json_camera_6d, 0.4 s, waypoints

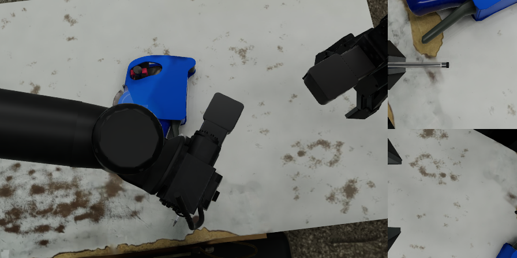R 232 -61 655, -13 32 94, -53 -82 21, 78. L -4 104 695, 0 25 97, 89 44 -11, 7. Camera 758, 0 -25 -97
{"right": {"position": [0.232, -0.061, 0.655], "rotation": [-0.839, 0.470, -0.274, -0.529, -0.822, 0.211], "gripper": 0.078}, "left": {"position": [-0.004, 0.104, 0.695], "rotation": [0.450, -0.864, 0.225, 0.893, 0.435, -0.115], "gripper": 0.007}}

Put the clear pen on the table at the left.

{"right": {"position": [0.163, -0.045, 0.652], "rotation": [-0.730, 0.640, -0.238, -0.681, -0.710, 0.179], "gripper": 0.078}, "left": {"position": [-0.043, 0.077, 0.661], "rotation": [0.452, -0.866, 0.215, 0.892, 0.436, -0.117], "gripper": 0.000}}
